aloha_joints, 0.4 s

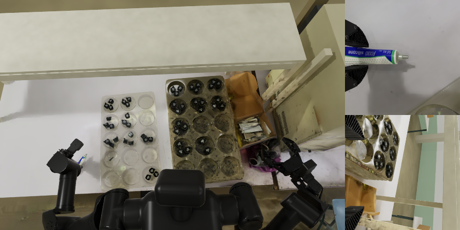R joints 31 -8 -76 -143 -31 43 72, 268 -436 389, 89 38 -26, 39 -92 3, 105. L joints 20 50 15 -98 -28 50 -77, 255 578 47, 0 0 -100, -58 -81 0, 31. Camera 35 26 1406, 35 -2 -94, -5 -100 0
[0.348, 0.870, 0.263, -1.711, -0.493, 0.879, -1.341, 0.29, 0.534, -0.134, -1.326, -2.494, -0.543, 0.756, 1.252, 1.00]

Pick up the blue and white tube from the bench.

[0.375, 0.890, 0.295, -1.756, -0.498, 0.907, -1.373, 0.00, 0.534, -0.134, -1.326, -2.494, -0.543, 0.756, 1.252, 1.00]
